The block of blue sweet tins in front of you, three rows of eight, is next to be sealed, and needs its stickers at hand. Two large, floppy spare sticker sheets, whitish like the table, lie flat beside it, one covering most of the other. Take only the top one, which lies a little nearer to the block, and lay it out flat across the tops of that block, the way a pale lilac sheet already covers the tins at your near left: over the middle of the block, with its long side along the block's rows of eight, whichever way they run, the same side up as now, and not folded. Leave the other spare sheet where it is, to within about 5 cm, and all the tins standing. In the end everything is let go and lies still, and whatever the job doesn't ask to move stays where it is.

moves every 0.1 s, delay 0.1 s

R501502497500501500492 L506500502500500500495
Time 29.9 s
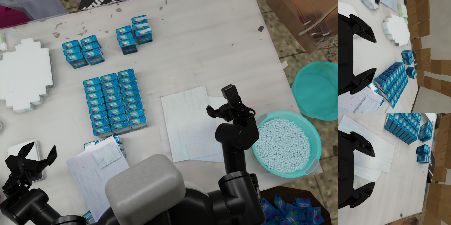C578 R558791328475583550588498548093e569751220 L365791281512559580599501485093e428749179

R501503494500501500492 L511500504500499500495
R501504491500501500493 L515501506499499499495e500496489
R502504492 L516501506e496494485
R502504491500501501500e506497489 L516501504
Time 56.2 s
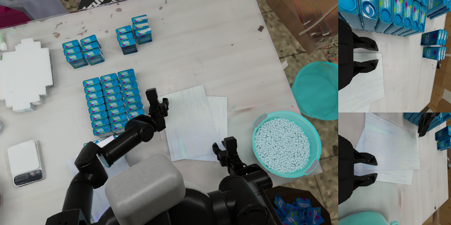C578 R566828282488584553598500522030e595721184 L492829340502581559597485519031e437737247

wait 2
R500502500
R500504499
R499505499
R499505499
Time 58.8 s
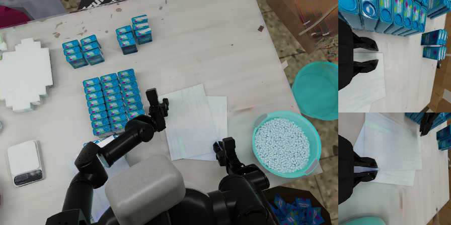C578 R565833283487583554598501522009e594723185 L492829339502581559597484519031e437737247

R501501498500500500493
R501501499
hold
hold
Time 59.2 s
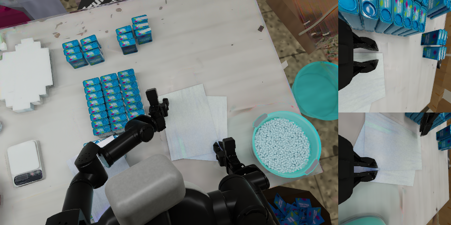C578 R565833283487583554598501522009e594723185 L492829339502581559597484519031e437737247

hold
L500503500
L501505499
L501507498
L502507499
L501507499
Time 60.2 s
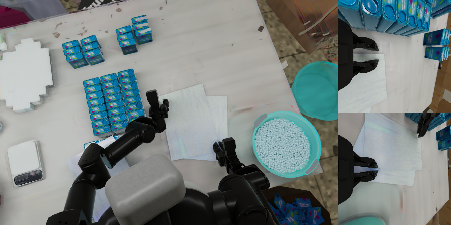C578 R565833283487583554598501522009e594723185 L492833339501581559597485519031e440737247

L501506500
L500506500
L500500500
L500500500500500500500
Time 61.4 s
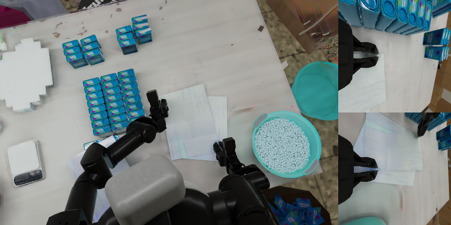C578 R565833283487583554598501522009e594723185 L492834340502580560597484519009e441737247

hold
hold
hold
hold
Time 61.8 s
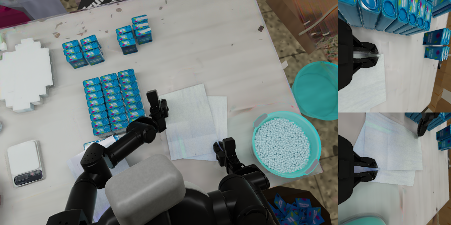C578 R565833283487583554598501522009e594723185 L492834340502580560597484519009e441737247

hold
hold
hold
hold
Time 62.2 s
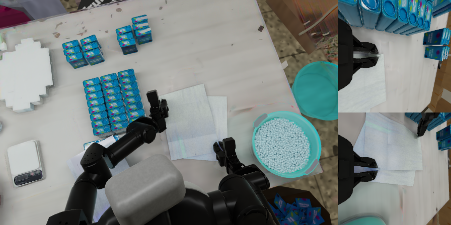C578 R565833283487583554598501522009e594723185 L493834340502580560597484519009e441737247

hold
R500495500 L500495499
R500490501 L501490498
R498483504 L501483500
R497476508 L499478501
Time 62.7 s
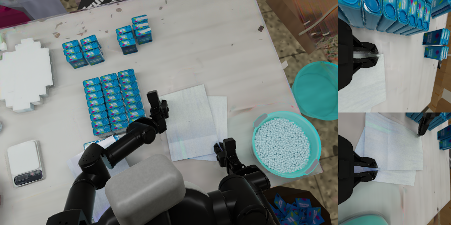C578 R566832281488584553598501521009e594722184 L493832338501580560597484519009e439737247

R495469511 L498471505
R495466509 L497468506
R494464509 L496464508
R493463509 L495463509
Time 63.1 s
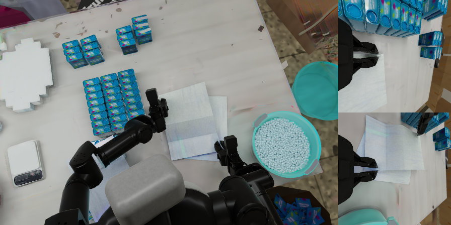C578 R565821283488584553598501521009e596719182 L492822338501581559597485519009e432736247

R492462510 L495462510
R491462511 L494462510
R490462511 L493463511
R490463511 L492464511
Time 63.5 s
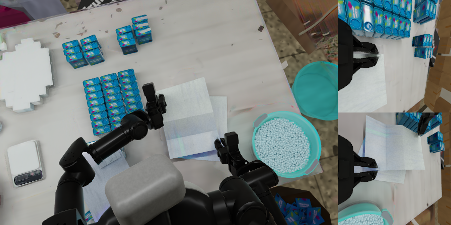C578 R563808285488584553598500521009e597716181 L490809340501581559597485519009e425733249

R489465512 L491466511
R487468512 L490468511
R490479511 L493480509
R495489508 L497490506
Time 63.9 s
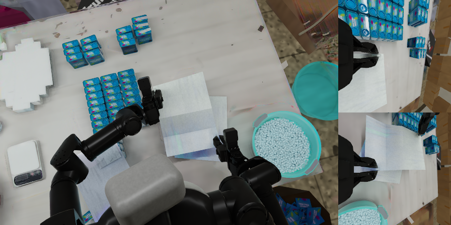C578 R560798286488584552598500521009e596717181 L487798342502581559597484519009e420730251

R497495504 L500497502
R497496503 L500497502
R496496503 L499498502
R496496503 L499498502
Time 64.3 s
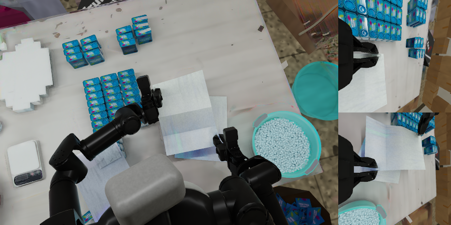C578 R559796288488584553598500521009e596718182 L486796343502580560597484519009e420729251

R497497503 L500498502
R498498502 L500498502
R499498501 L500499501
hold
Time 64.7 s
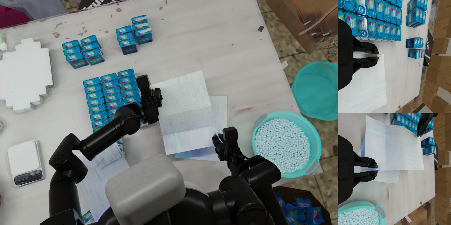C578 R559795288488583554598501522009e596718182 L486796344502580560597484519009e420729251

hold
hold
hold
R494500501 L494500501
R489500503 L488500502
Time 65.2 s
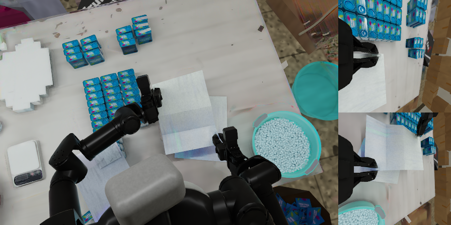C578 R558795289488583554598500522009e595719182 L486796344502580560597484519009e419729251

R484500504 L484500503
R484500504 L484499503
R484500503e502509511 L485499503
R485500503e503508511 L485499503
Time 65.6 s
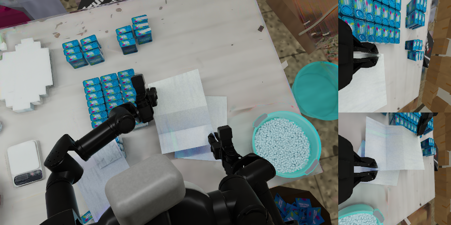C578 R553795290488583554598500521009e594723184 L480796345502580560597484519009e416728250

R486501503 L485500502
R485501503 L485500502
R485501503499499500493 L484500502
R485501504 L485499503500499500492
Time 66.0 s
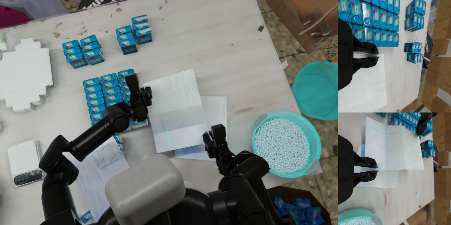C578 R547795291488583554598500522009e593726188 L474796345502580560597484519009e412727249

R485500505e499509511 L485499503
R485500504e501507511 L485500503
R486501503 L484500503
R485501503 L484500502
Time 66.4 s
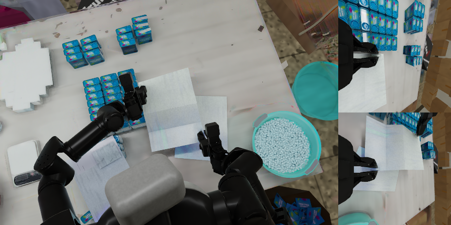C578 R541795292487584554598501522009e591731192 L468796346501580560597484519009e409726248

R485501503 L484499502
R485501503500499500493 L485499502
R485501503e498507510 L485499503
R485501503e499507511 L485500503
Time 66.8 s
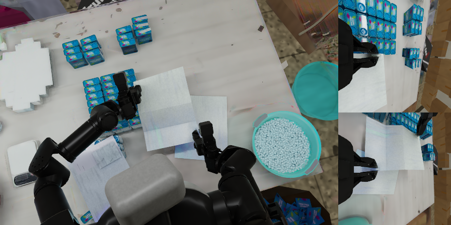C578 R536795293487584553597500522009e588735195 L462796347501580560597484520009e406725247

R485501504 L484500503500499500493e496501496
R485501504 L484500502e496501495
R485501503 L484501502
R485500503500499500493e498506510 L483502502
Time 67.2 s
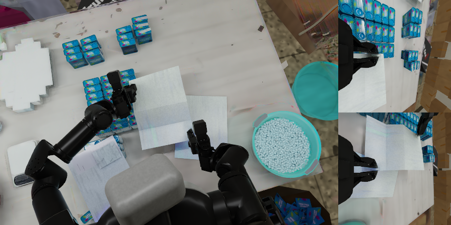C578 R530795295487584554597500523009e586738199 L457796348501580560597483520009e403724246

R485500503e500505512 L483501502
R486501503 L483500503
R486501503 L484500503500499501493
R485501503 L483500502
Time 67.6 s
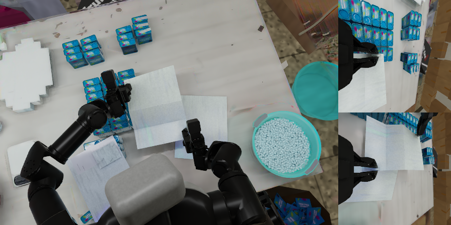C578 R524795296487583553597500523009e584741203 L451796349501580560597484520009e401723245

R485501503e497506511 L484500502
R485501503500499500493e500505513 L483500503
R486501503 L483500503
R486501504 L483500503
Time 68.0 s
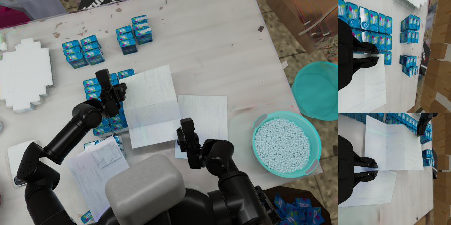C578 R519795297487584553597500523009e581744207 L445796350501580560597484520009e398722244

R485501503 L483500502500499500493
R486501503e497505511 L484500502
R486501503e499504513 L484501502
R486501503500498500493 L483500503
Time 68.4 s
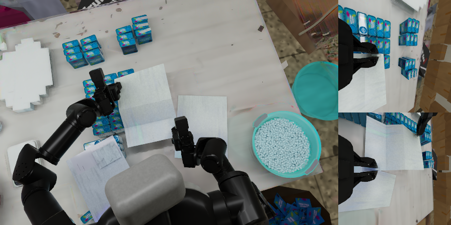C578 R513796298487584553597501523009e578746210 L439796351501580560596484521009e396721243

R485500503 L483500503e498501497
R486500503 L483500503e498501497
R485501503 L484501502500498500493
R486501503e498503514 L483502501
